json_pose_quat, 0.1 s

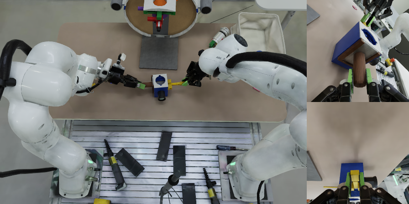R 357 -111 91, -6 50 -86, -99 -11 1, 15. L 350 95 65, -19 -94 -27, -70 -6 71, 25. Camera -245 18 1165, 42 2 -91, 2 -100 -1
{"right": {"position": [0.357, -0.111, 0.091], "rotation": [0.173, -0.719, 0.643, 0.198], "gripper": 0.015}, "left": {"position": [0.350, 0.095, 0.065], "rotation": [0.582, 0.711, -0.360, 0.160], "gripper": 0.025}}

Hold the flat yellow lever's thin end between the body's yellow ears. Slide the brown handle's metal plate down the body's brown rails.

{"right": {"position": [0.357, -0.105, 0.091], "rotation": [0.172, -0.720, 0.643, 0.197], "gripper": 0.000}, "left": {"rotation": [0.582, 0.711, -0.360, 0.161], "gripper": 0.000}}
